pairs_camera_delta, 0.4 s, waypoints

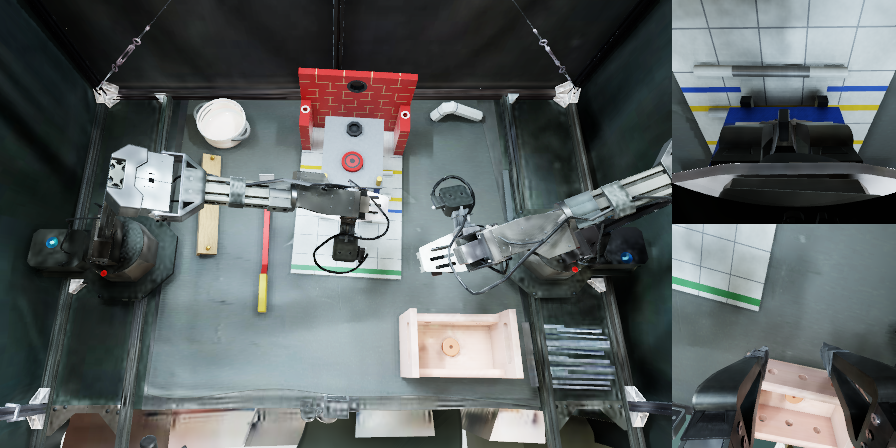R 206 68 838, -11 16 98, 97 -18 14, 45. L 31 -52 956, 2 -4 100, -100 -7 2, 9. Camera 965, 1 -33 -95

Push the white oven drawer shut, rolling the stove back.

R: position x=+18 y=-77 z=+42 rotation rx=-1.6 ry=-7.3 rz=-7.5 grip=+1 | L: position x=+2 y=-11 z=-1 rotation rx=+0.4 ry=+0.5 rz=-0.2 grip=-4
